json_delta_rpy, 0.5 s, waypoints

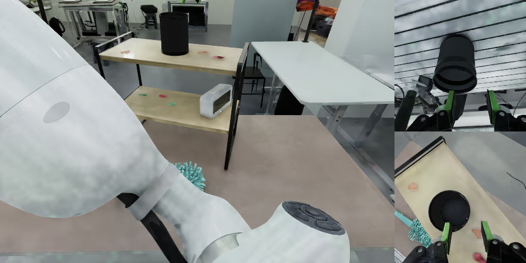R 571 -9 618, 39 31 -87, 62 -79 0, 47. L -80 -131 139, -42 7 -91, -17 -99 0, 47. Camera -74 -9 674, 80 -3 -60, -3 -100 2

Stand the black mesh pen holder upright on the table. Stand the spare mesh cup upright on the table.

{"right": {"position": {"x": 23.4, "y": 9.5, "z": -35.7}, "rotation": {"roll": 0.1, "pitch": -0.2, "yaw": 0.1}, "grip": 0.55}, "left": {"position": {"x": -17.7, "y": -7.2, "z": -37.4}, "rotation": {"roll": 0.0, "pitch": 0.0, "yaw": 0.1}}}
